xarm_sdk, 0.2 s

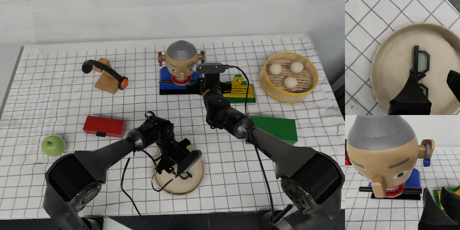R 457 -107 203, 84 1 -54, 1 -100 0, 19. L 191 -3 66, -26 -24 -94, -68 73 0, 49. Camera 4 3 857, 44 1 -90, -3 -100 -3
right.set_servo_cartesian([456.6, -106.7, 202.8, -179.8, -57.1, 0.5])
right.set_gripper_position(164)
left.set_servo_cartesian([190.5, -3.2, 66.3, 179.8, -20.6, -136.8])
left.set_gripper_position(418)

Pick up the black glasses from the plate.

right.set_servo_cartesian([456.6, -106.7, 202.8, -180.0, -57.0, 0.5])
right.set_gripper_position(159)
left.set_servo_cartesian([189.9, -4.1, 59.4, 179.8, -20.0, -137.6])
left.set_gripper_position(424)
